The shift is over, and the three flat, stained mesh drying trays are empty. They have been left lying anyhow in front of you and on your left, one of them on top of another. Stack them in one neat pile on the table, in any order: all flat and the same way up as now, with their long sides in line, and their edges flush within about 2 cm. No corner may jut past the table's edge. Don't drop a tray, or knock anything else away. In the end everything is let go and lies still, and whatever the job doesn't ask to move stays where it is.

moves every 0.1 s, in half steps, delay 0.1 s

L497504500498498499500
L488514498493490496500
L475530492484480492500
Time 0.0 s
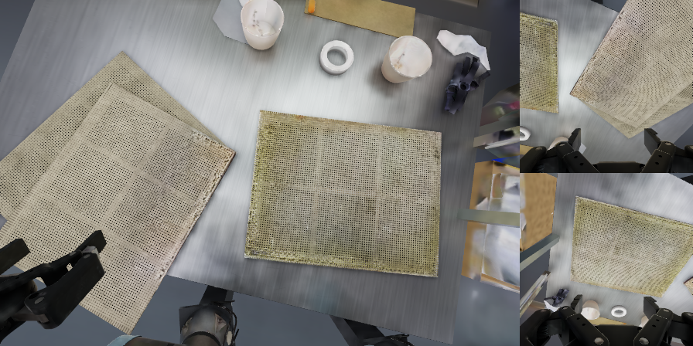C583 R609570213497587549400502491087 L440574237495589546400499491087

L456550487471466484500
L440568479461450475500
L422586469450434469500
L407600455441416459500
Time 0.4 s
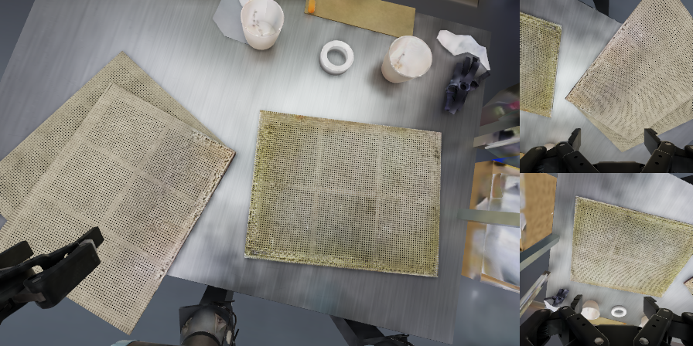C583 R609570213497587549400502491087 L435579236495593536402503478087

L395610442433402453500
L386616427426386445500
L381616415421374438500
L378612403419362431500
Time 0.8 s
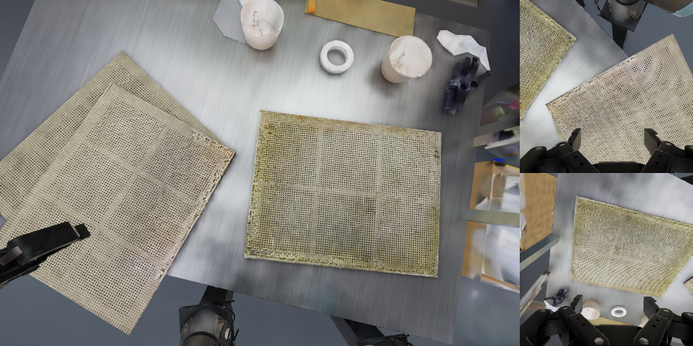C583 R609570213497587549400502491087 L422594228507600505424509436087

L377606394417352424500
L378598390418346420500
L377588388418342417500
L377580388419342413500
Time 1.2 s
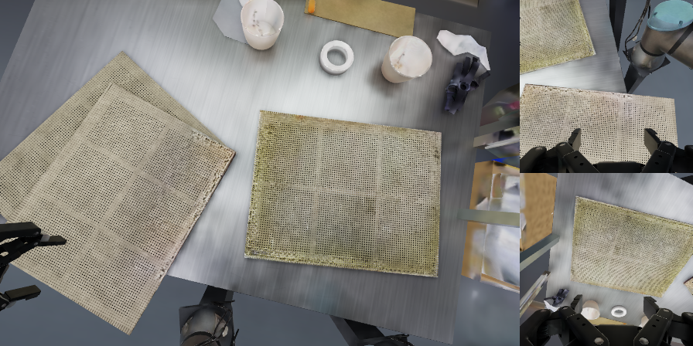C583 R609570213497587549400502491087 L409605217536592487469499405087

L374572389422344410500
L373564390426348408500
L371558392432354410500
L372554395437364412500
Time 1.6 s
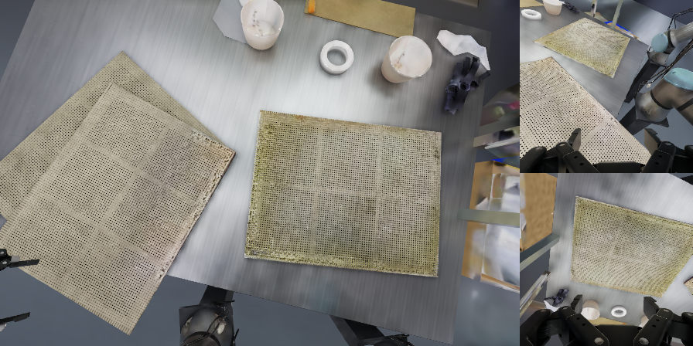C583 R609570213497587549400502491087 L394615204573568496526467409087

L376550398445378416500
L385548403453392422500
L401542413462410433500
L418536427470428445500
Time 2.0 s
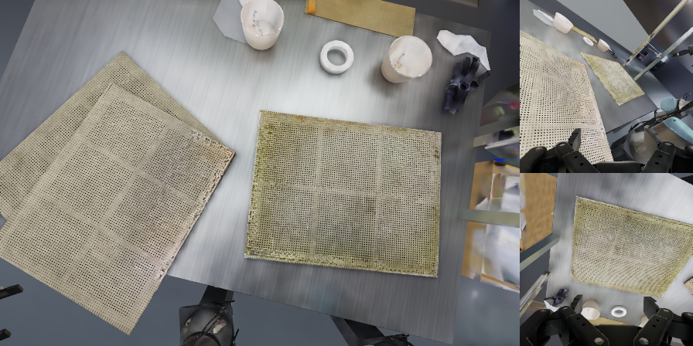C583 R609570213497587549400502491087 L380621192587542527549435443087

L439528445479448459500
L460518464488466474500
L477510478493480484500
L486506489496490492500
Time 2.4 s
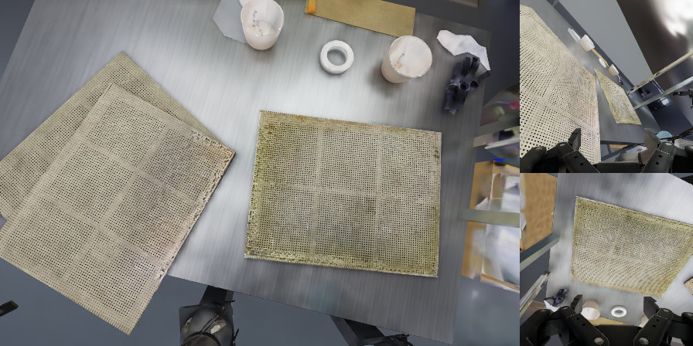C583 R609570213497587549400502491087 L372624185585529544547421462087

L492502494498496496500
L495502496
hold
hold
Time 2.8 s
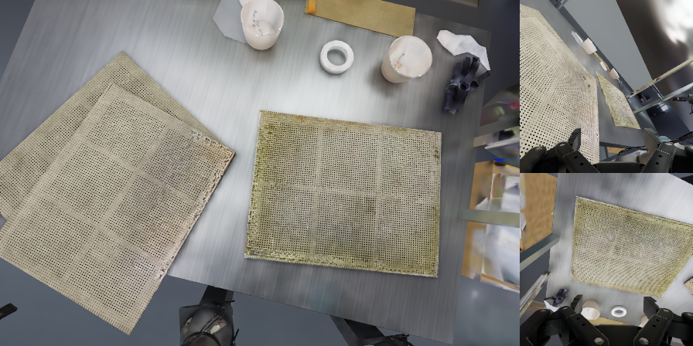C583 R609570213497587549400502491087 L370625184584527546546419464087

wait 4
L488520498496488492500
L456576487485462467500
L417650465475428436500
L389722440465400407500
L405694445471414419500
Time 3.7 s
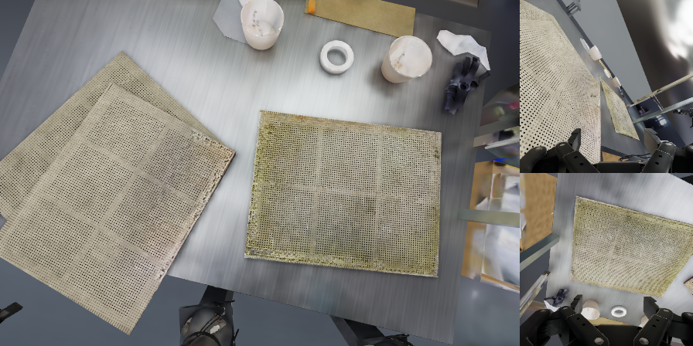C583 R609570213497587549400502491087 L364636181578518560538410478087

L409710431471412412500
L432680434478428425500
L454632449484448443500
L473588467491466464500
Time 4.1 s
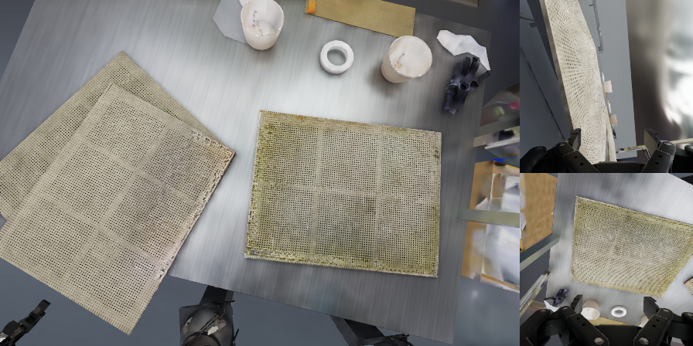C583 R609570213497587549400502491087 L354657175559504581512401496087

L487548481495482481500
L494524492498490490500
L498512496498496496500
L498506499
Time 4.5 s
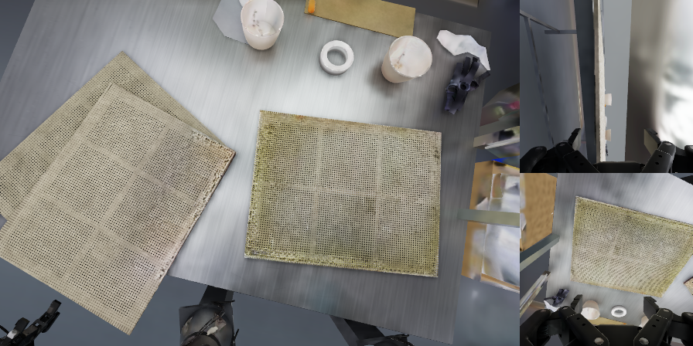C583 R609570213497587549400502491087 L352665171550500587501400500087

hold
hold
hold
hold
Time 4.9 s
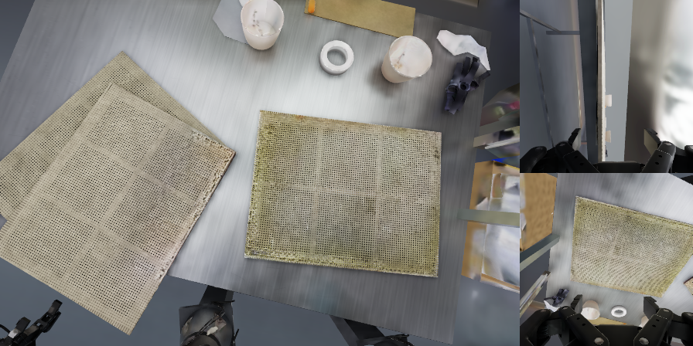C583 R609570213497587549400502491087 L351665171549500587500400500087

hold
L505504509500500500484
L512510517500500500484
L512512520500500500484
L516514528
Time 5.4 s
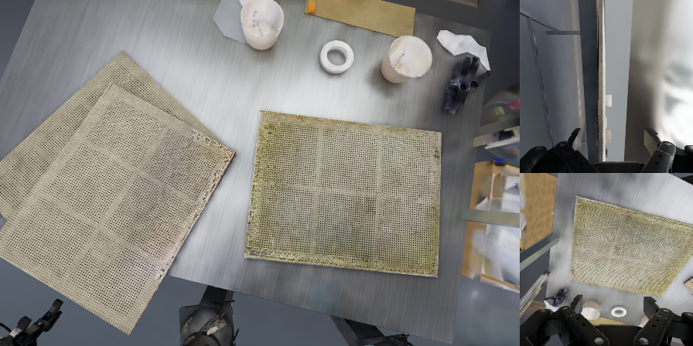C583 R609570213497587549400502491087 L352666172549500587500400500076

L517514532500500500479
L514512530500500500484
L517510532500500500471
L518510535502500501471
